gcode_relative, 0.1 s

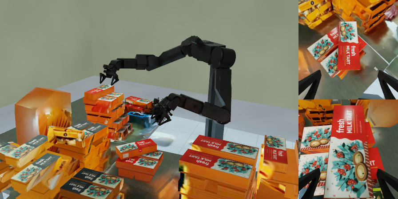R 632 -340 373, 55 46 -70, 64 -77 0, 99. L 454 216 274, 70 5 -71, 7 -100 0, 99. Camera 1048 1675 984, -33 -88 -34, -94 35 0

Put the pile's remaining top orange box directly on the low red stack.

T1 G91 G1 X0.7 Y-1.0 Z-2.9 A0.0 B0.0 C0.0 S99.8
T2 G91 G1 X-0.4 Y0.0 Z0.2 A0.0 B0.0 C0.0 S99.8
